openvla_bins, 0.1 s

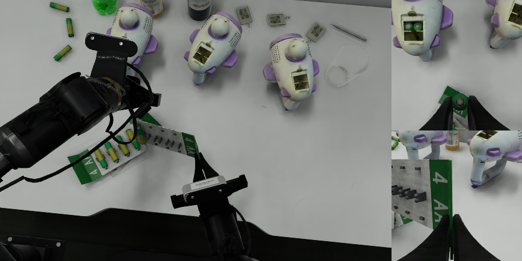R 8 59 744, -26 -79 55, 96 -27 7, 1. L -120 -80 691, 14 -21 97, 97 20 -10, 12. Camera 863, 0 -25 -97

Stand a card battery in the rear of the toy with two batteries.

128 128 128 128 128 128 0 121 115 136 133 125 126 0
